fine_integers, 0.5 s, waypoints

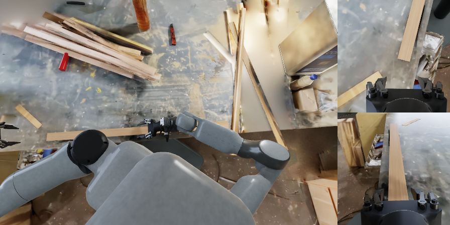R 133 229 44, -51 65 -57, 79 62 0, 63. L -216 674 161, 17 -13 -98, -60 -80 0, 72. Camera 111 12 972, 21 14 -97, 56 -83 0
13305,22915,4378,-9726,-20004,-5101,6291,-21644,67406,16075,29026,-9624,3056,7159

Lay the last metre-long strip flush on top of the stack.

13305,22915,9878,-9748,-20030,-5107,6430,-21600,67468,16004,29020,-9638,3051,7222
